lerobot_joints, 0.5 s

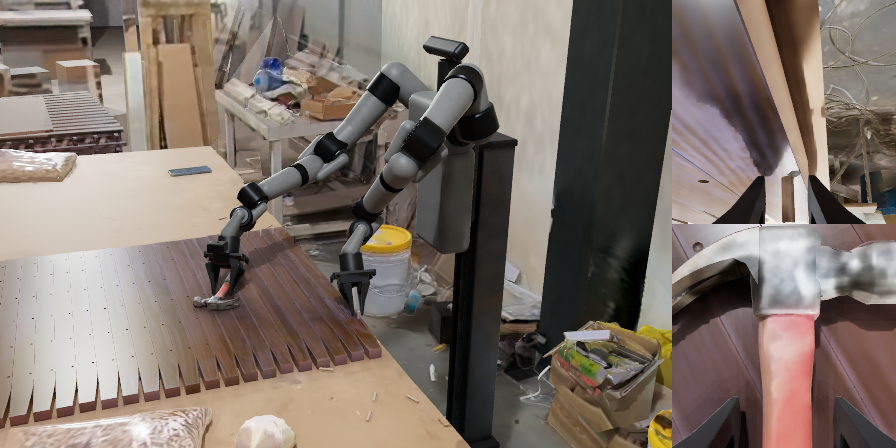R joints -38 -1 -32 -54 -6 35 -43, 607 37 40, 28 51 -81, 88 -47 0, 39. L joints -70 33 -111 -104 -9 74 -51, 330 247 38, 8 57 -82, -99 15 1, 18. Camera 902 1708 826, -31 -89 -34, -94 34 0
{"right_j1.pos": -38.0, "right_j2.pos": -1.2, "right_j3.pos": -32.5, "right_j4.pos": -53.5, "right_j5.pos": -6.0, "right_j6.pos": 34.6, "right_j7.pos": -43.0, "right_grip.pos": 44, "left_j1.pos": -69.9, "left_j2.pos": 32.9, "left_j3.pos": -110.7, "left_j4.pos": -104.4, "left_j5.pos": -8.8, "left_j6.pos": 74.1, "left_j7.pos": -50.6, "left_grip.pos": 20}

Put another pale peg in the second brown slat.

{"right_j1.pos": -38.3, "right_j2.pos": 0.5, "right_j3.pos": -33.6, "right_j4.pos": -57.2, "right_j5.pos": -4.1, "right_j6.pos": 37.2, "right_j7.pos": -42.9, "right_grip.pos": 46, "left_j1.pos": -72.0, "left_j2.pos": 33.9, "left_j3.pos": -111.0, "left_j4.pos": -106.6, "left_j5.pos": -8.4, "left_j6.pos": 74.3, "left_j7.pos": -51.2, "left_grip.pos": 22}
